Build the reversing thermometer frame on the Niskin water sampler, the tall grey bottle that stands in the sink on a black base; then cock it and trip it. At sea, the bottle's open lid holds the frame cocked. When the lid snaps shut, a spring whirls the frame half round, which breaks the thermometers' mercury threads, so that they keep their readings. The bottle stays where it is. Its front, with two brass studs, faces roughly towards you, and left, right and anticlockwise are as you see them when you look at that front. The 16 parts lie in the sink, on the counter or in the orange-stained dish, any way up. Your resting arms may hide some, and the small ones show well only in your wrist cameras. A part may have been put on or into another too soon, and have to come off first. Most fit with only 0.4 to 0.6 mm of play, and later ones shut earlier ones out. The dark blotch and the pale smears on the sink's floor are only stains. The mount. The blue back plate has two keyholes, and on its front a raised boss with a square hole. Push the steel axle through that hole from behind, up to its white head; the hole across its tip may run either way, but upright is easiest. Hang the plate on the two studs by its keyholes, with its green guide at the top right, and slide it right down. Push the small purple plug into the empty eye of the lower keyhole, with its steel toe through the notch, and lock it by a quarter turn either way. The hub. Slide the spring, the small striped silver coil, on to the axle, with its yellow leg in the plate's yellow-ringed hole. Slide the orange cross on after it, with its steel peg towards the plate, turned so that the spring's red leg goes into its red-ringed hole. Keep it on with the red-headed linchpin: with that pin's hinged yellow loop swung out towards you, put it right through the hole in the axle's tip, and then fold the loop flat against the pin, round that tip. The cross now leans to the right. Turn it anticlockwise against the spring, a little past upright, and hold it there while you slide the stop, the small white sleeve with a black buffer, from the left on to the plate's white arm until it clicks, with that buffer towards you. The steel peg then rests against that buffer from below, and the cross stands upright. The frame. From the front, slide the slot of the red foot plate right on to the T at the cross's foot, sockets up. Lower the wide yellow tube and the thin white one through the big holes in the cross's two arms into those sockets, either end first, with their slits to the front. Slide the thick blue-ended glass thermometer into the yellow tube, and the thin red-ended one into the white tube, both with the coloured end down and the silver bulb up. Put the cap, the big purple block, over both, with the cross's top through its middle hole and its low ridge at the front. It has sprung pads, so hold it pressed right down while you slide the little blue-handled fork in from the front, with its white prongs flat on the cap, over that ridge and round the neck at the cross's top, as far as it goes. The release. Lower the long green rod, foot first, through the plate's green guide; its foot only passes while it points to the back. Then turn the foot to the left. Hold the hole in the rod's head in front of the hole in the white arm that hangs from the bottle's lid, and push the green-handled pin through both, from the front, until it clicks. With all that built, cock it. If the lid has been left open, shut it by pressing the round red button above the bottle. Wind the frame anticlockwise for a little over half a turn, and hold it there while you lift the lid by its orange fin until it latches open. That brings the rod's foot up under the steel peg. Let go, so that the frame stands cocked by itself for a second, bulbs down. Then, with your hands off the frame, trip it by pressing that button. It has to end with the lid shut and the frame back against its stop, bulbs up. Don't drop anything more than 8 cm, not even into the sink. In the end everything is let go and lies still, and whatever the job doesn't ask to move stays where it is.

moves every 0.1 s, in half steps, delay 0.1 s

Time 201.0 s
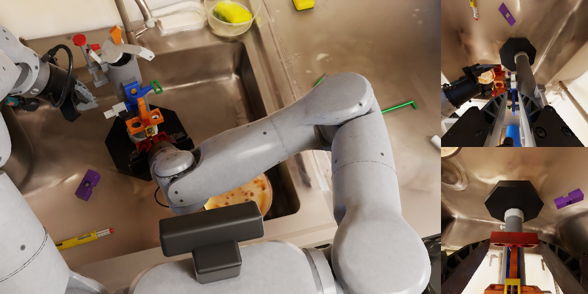C564 R461738368464568564412499452073e553667348 L438699373543587522454500589018e433597299

R497500506
R495498506
R495498506
R495498508
R495498510e492488503
